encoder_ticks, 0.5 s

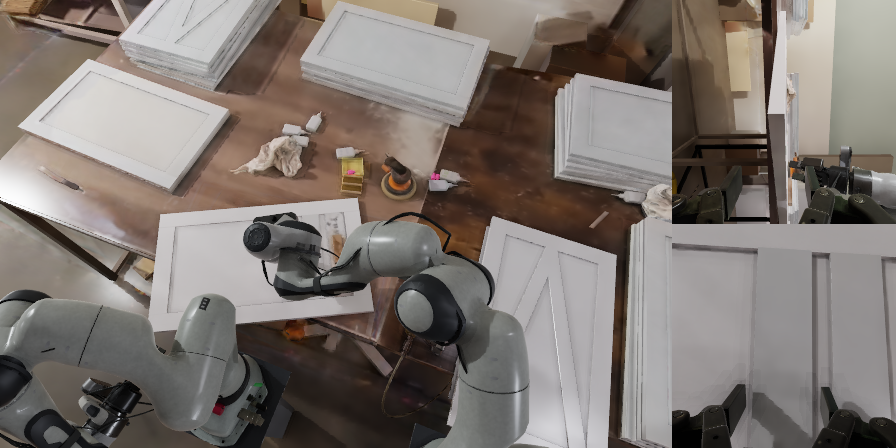R joints 25 54 43 -94 -70 128 74, 390 307 34, 32 1 -95, 44 -89 14, 65. L joints 104 61 26 -122 -55 72 103, -3 542 7, 100 -10 0, 0 0 100, 56. Camera -43 -15 1203, 44 17 -88, 36 -93 0
2328,2666,2541,973,1256,3508,2891,65,3227,2747,2344,660,1425,2864,3222,56

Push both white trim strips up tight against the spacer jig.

2313,2666,2534,969,1254,3511,2870,64,3227,2747,2344,660,1425,2864,3222,55
